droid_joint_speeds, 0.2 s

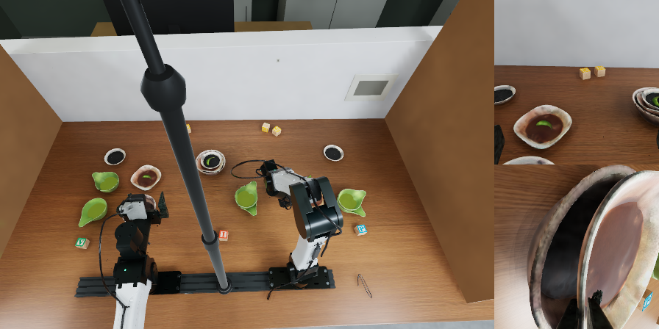R joints 15 98 50 -42 43 5, 283 -291 70, 16 -66 -74, 10 -73 67, 5. L joints 2 0 1 -5 1 -1, 242 255 191, 100 3 -8, 3 -100 2, 101. Camera -175 -49 995, 55 -4 -83, -4 -100 2

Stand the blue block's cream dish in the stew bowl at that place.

[0.01, 0.02, 0.02, -0.02, 0.00, 0.01, 1.00, 0.00, 0.00, 0.00, 0.00, 0.00, 0.00, 0.00]
